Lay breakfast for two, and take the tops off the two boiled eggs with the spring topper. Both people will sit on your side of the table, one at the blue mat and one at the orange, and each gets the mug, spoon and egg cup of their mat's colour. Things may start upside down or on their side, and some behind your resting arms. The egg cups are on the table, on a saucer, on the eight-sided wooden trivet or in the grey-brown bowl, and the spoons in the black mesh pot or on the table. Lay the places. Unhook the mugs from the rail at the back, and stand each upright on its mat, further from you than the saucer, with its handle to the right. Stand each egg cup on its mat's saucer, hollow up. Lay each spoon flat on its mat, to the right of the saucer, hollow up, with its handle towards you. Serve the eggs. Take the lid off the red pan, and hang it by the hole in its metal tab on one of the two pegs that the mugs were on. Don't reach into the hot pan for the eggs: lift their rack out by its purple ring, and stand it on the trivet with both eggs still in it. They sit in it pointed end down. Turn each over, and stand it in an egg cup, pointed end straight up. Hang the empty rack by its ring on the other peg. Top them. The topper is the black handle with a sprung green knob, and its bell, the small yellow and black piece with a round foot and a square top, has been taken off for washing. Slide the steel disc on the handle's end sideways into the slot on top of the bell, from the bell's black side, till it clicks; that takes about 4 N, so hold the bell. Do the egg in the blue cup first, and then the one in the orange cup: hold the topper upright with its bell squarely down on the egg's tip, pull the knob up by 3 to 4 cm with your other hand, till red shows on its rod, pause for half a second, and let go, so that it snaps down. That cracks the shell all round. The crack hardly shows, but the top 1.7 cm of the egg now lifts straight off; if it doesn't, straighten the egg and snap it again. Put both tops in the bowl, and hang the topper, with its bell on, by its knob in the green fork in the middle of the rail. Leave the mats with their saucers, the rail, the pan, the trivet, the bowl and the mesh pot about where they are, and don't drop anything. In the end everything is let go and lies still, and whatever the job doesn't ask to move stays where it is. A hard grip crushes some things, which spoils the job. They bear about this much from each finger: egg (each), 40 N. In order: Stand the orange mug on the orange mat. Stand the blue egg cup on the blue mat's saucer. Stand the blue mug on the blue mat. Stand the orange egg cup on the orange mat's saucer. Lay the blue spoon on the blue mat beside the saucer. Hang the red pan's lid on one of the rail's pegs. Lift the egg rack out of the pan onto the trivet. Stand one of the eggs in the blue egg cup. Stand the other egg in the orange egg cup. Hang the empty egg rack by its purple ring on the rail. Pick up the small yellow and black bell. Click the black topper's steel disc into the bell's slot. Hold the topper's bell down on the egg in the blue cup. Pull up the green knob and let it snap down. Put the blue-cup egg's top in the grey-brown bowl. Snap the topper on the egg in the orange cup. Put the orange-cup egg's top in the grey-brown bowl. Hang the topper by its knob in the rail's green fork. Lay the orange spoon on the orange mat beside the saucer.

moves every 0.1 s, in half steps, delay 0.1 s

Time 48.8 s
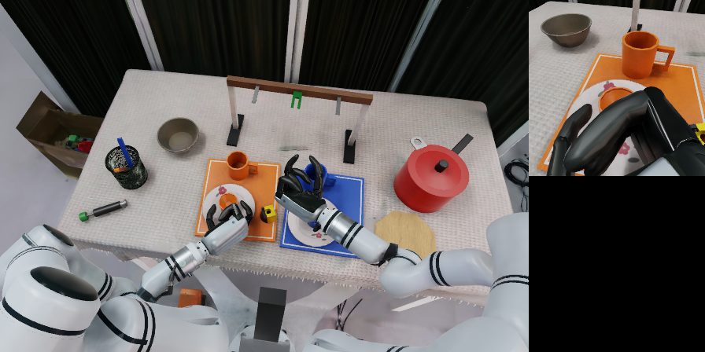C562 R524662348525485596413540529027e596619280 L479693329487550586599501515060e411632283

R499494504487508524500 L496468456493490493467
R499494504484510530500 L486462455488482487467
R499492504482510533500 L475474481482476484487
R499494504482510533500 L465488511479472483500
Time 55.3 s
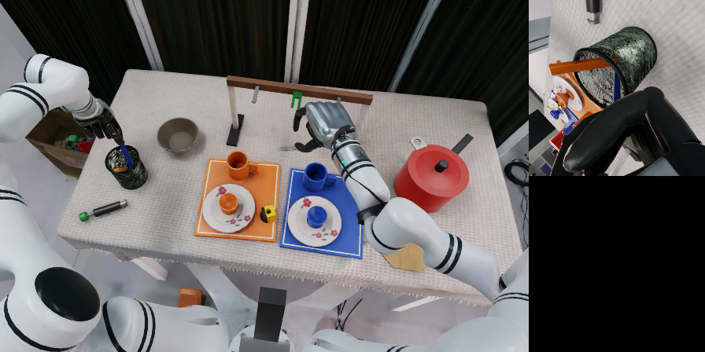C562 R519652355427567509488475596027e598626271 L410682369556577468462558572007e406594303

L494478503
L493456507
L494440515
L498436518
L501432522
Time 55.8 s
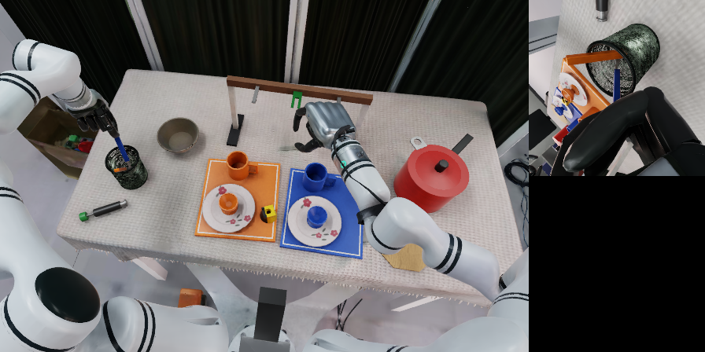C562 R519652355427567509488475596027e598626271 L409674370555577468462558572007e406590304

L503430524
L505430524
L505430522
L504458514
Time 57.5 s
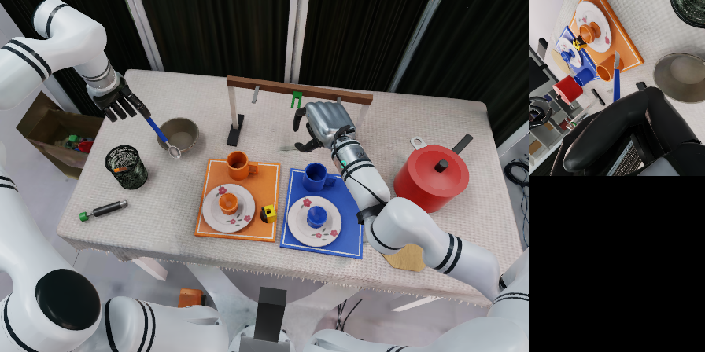C562 R519652355427567509488475596027e598626271 L436657370573567490450563559007e409581306

L564498483501480490497
L567500485501480490497
L568500483501480490497
L568500483501480492497
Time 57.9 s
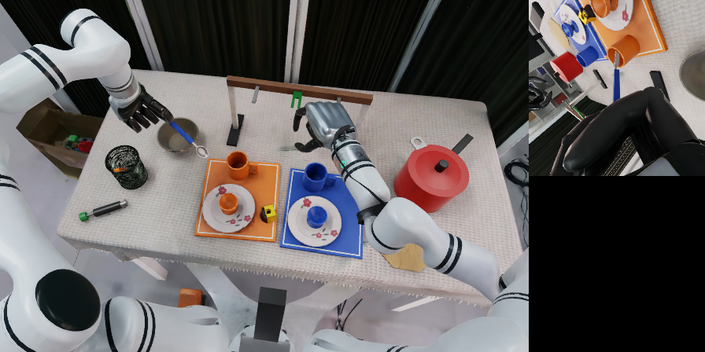C562 R519652355427567509488475596027e598626271 L450657367579561504446567551007e410581306

L570500482503480492497
L570502482503482490497
L568502481501482490497
L570500482501480490497
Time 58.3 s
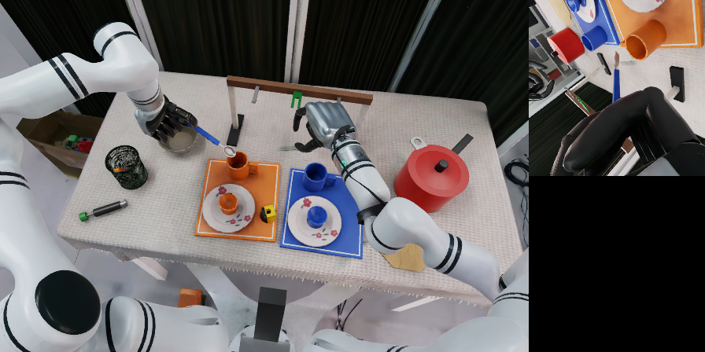C562 R519652355427567509488475596027e598626271 L464657364582555518443570543007e413582309

L570500482503480490497
L570502482503480490497
L570502482501480490497
L570502482501482490497
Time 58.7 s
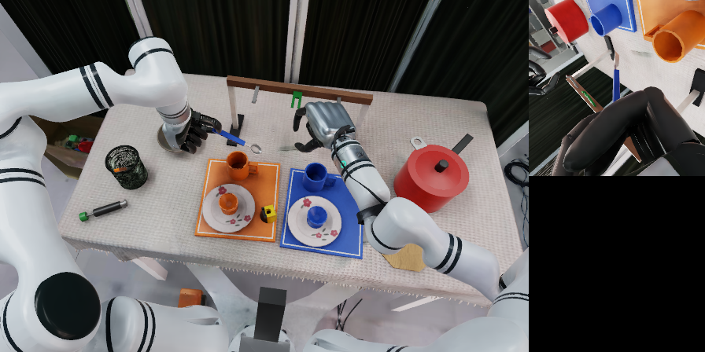C562 R519652355427567509488475596027e598626271 L478657361581548533443575534007e419584312

L570500482503480490497
L572500482503480490497
L566502481501484492497
L541502488501490494497
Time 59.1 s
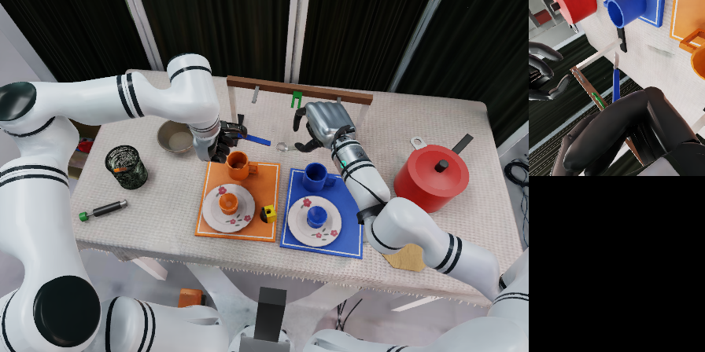C562 R519652355427567509488475596027e598626271 L492657358578541547444579525007e428586316

R494504501 L533502491501492496497
R492508501 L533500493501490496497
R490508499 L535500491501492496497
R492508499 L525500495501492496497
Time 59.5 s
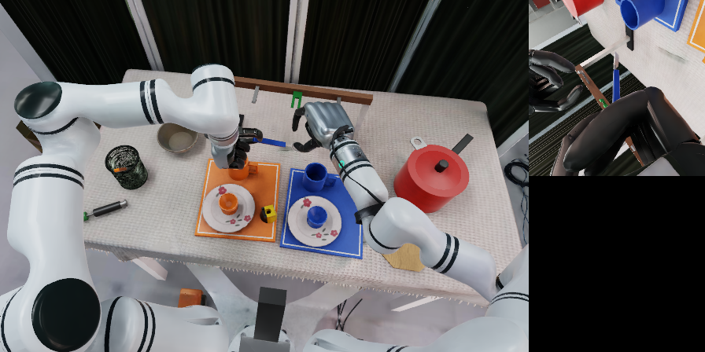C562 R518653355427567509488475596027e597627272 L500657356576537553445581522007e434588318

R492506499 L520500495499494496497
R494506499 L516500496500496498497
R494506499 L516500498502494498497
R494506499 L516500498
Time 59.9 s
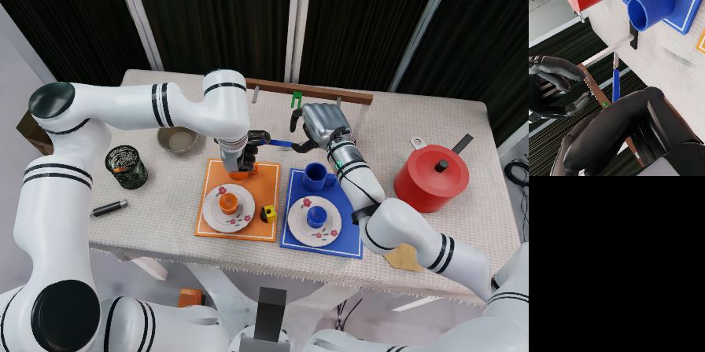C562 R517654355427567509488475596027e596628272 L504657355575535556446582519007e437589318

R492506499 L514500496500496498497
R492504497 L512500498
R496504499 L508500499
hold
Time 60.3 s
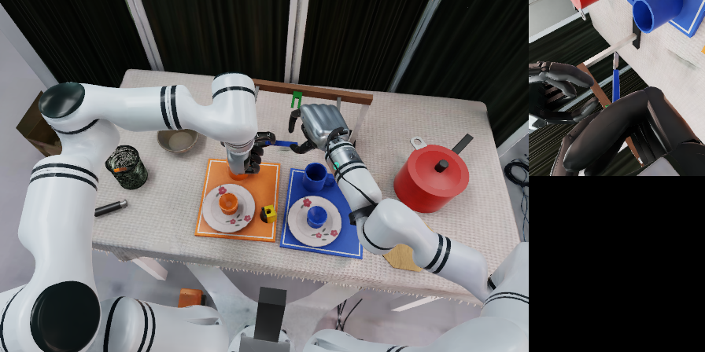C562 R516655355427567509488475596027e595628272 L506657354574535558447583518007e439589319

hold
R497500496
R497500496
hold
hold
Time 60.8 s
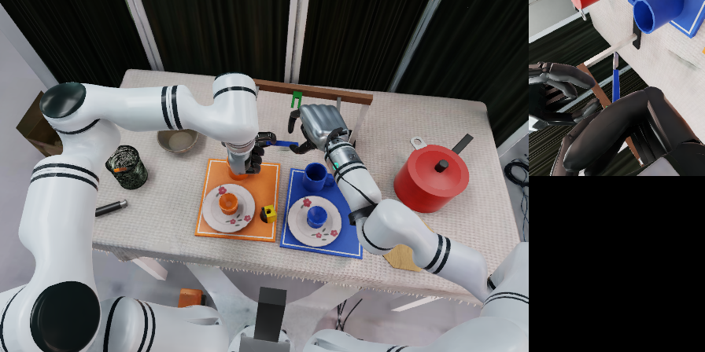C562 R516655355427567509488475596027e595629272 L506657354574535558447583518007e440589319

hold
R490508499
R482514500499500496500
R480516501497498496500
R484512502
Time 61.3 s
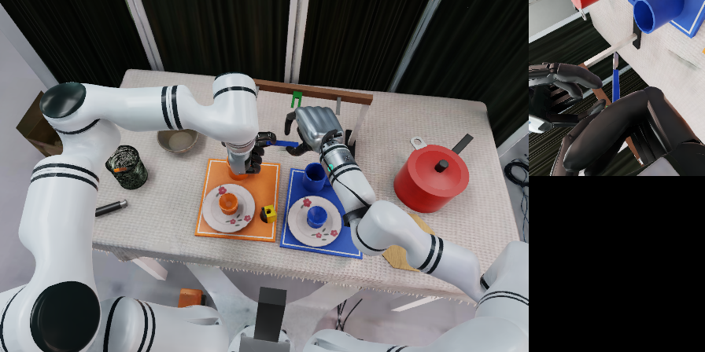C562 R514656355427568508487475596027e593630273 L506657354574535558447583518007e440589319

R490510501
R490506499498498498500
R490506501e494494513
R490510501
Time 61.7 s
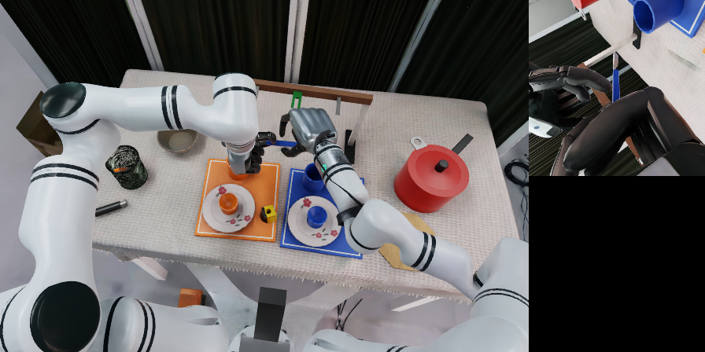C562 R511658355428569507486476596027e591630274 L506657354574534558447583518007e440589319

R492512503
R492506501
R496502501500500500472
R498500500500500500472
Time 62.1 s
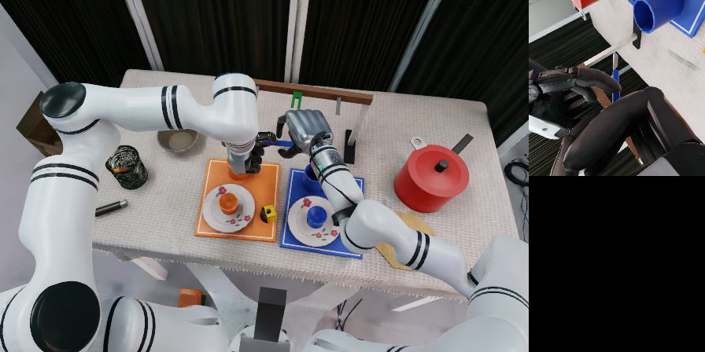C562 R510660355428569506486477596019e590630275 L506657354574534558447583518007e440589319

R500500500500500498493
R500500500500500498493
R500500500500500500493
hold
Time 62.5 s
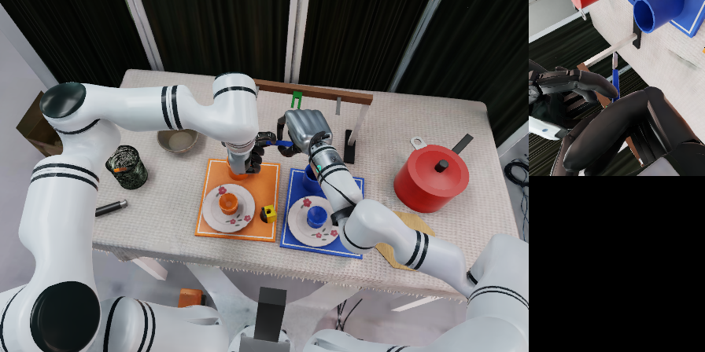C562 R510660355428569506486477596011e590630276 L506657355573534558447583518007e440589319

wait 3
L500500500500498500528
L500500500500498500528
L500500500500500500517
L500500500500500500505
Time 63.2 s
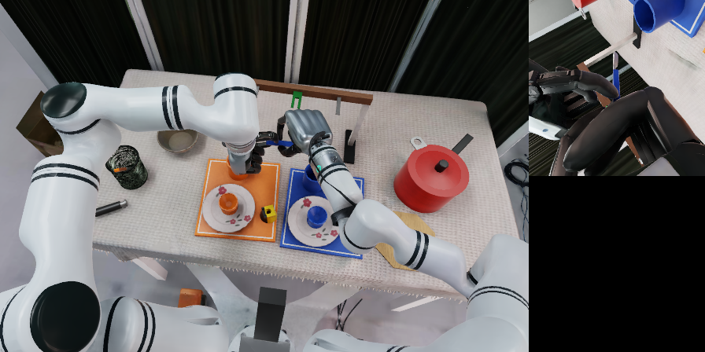C562 R510660355428569506486477596011e590630276 L507657354573534559447583518023e440589319

hold
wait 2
L491496491
L482492486
L480490487
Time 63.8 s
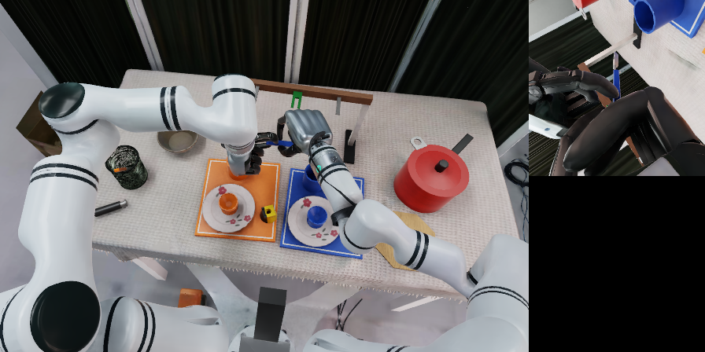C562 R510660355428569506486477596011e590630276 L506657353573534559447583518024e439589319

L485490490
L488492489
L489494491
Re503490508 L489494491
